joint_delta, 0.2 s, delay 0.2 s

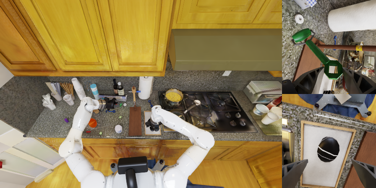R joints 17 -38 -5 -108 0 -44 84, 430 -165 116, 21 3 -98, -11 99 1, 73. L joints 6 -43 -22 -64 -177 51 50, 614 124 214, 38 -75 -54, 15 -52 84, 29. Camera -87 -37 1111, 67 -4 -74, -6 -100 -1

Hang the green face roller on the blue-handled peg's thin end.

R500500500500500500500499 L599420258525500411675471
